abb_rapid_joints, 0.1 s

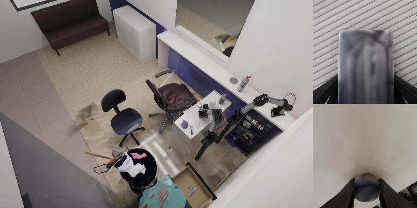R joints -136 112 103 -80 0 0, -272 -490 437, -1 -1 -100, -70 72 0, 32. L joints -31 95 37 -5 0 0, 288 56 288, 40 -24 -89, -52 -86 0, 66. Camera -263 1209 2139, 45 -35 -82, -61 -79 0
T_ROB_R: MoveAbsJ [-136.2,112.3,103.4,-80.0,-0.1,-0.3], vmax, fine, tool0;
T_ROB_R: g_MoveTo 32.4;
T_ROB_L: MoveAbsJ [-31.1,95.2,37.2,-4.6,0.1,0.2], vmax, fine, tool0;
T_ROB_L: g_MoveTo 66.1;

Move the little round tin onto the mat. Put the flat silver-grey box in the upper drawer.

T_ROB_R: MoveAbsJ [-133.4,105.3,101.6,-81.6,0.2,-0.2], vmax, fine, tool0;
T_ROB_R: g_MoveTo 0.0;
T_ROB_L: MoveAbsJ [-28.2,87.1,40.9,-17.1,-0.2,0.4], vmax, fine, tool0;
T_ROB_L: g_MoveTo 24.6;
